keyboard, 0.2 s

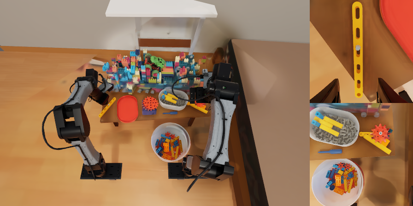R 221 624 398, 0 88 47, 100 -1 2, 98. L -305 843 503, 7 98 18, 86 3 -50, 38. Camera 1233, 0 86 50, 100 0 0

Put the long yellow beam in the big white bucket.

L> a2 f6 w1
